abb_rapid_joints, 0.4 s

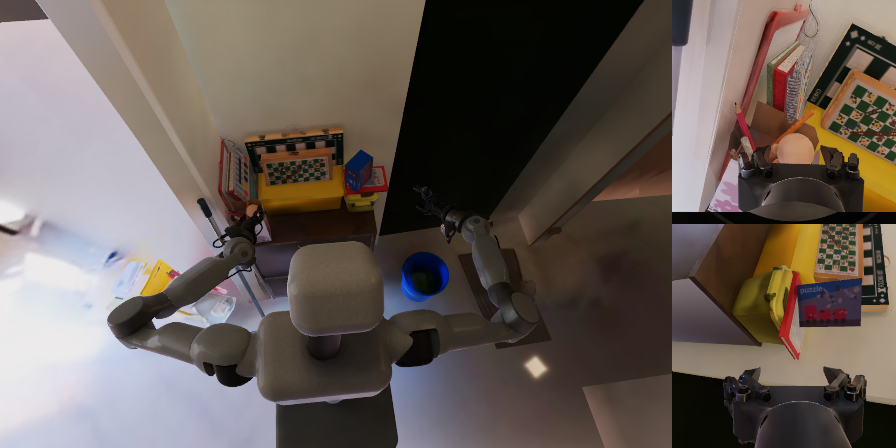R joints -47 22 3 74 -31 37 -1, 623 -394 195, 77 54 -35, 28 20 94, 88. L joints 8 -26 45 -112 -107 -10 -49, 597 248 213, 87 0 -50, 23 -88 41, 73. Camera -163 -29 1449, 48 -3 -88, -9 -100 -1
T_ROB_R: MoveAbsJ [-47.3,21.7,3.3,73.6,-30.8,37.3,-0.6], vmax, fine, tool0;
T_ROB_R: g_MoveTo 88.4;
T_ROB_L: MoveAbsJ [8.3,-26.4,44.6,-112.1,-106.7,-9.5,-48.8], vmax, fine, tool0;
T_ROB_L: g_MoveTo 72.7;

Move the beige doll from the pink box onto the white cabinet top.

T_ROB_R: g_MoveTo 89.0;
T_ROB_L: MoveAbsJ [8.2,-26.7,44.7,-111.4,-106.8,-9.3,-48.5], vmax, fine, tool0;
T_ROB_L: g_MoveTo 19.2;
